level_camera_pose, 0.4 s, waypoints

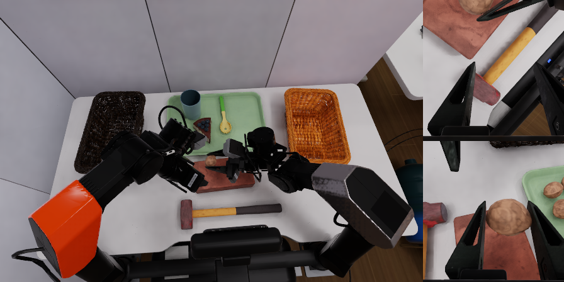R -4 640 230, -95 29 11, 12 0 99, 37. L -42 603 165, 48 88 4, 71 -36 -61, 54. Camera 766, 0 91 42, 100 0 0
R499660307405529511512500599037 L490651291548588504571464439054

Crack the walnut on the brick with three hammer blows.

R502665306405529512512500599000 L490658283539592500553477419054
